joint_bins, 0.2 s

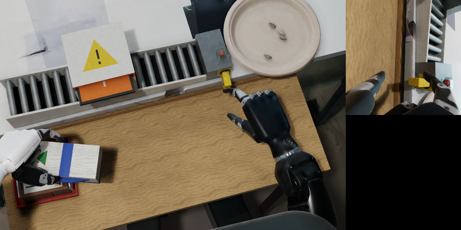R joints -13 -4 -2 1 -67 -9 4, 483 -104 39, 57 54 -62, 69 9 72, 51, tips -16 76 179, -17 144 188, -23 86 125, -40 84 125, -57 84 117. L joints -27 42 1 -12 17 7 -63, 401 245 119, -15 -69 -71, 97 -24 3, 63, tips 21 83 170, 21 164 175, 26 105 118, 46 107 114, 62 108 107. Camera 123 74 1121, 31 -5 -95, -17 -99 0

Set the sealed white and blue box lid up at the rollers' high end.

128 125 132 139 117 122 100 129 128 129 128 128 127 128 128 128 128 128 128 128 128 128 128 121 143 126 146 111 117 133 47 128 128 128 128 128 128 128 128 128 128 128 128 128 128 128
